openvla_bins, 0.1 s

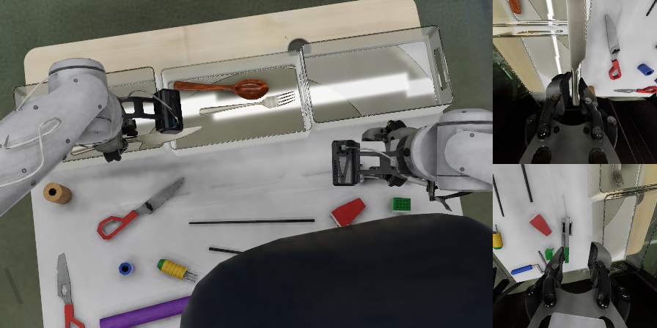R 216 -17 998, -29 0 96, -2 -100 -1, 45. L -217 -39 1017, 1 16 99, 14 98 -16, 11. Camera 1117, 0 -16 -99

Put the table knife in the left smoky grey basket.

128 130 128 127 128 128 95 122 127 129 128 127 127 0
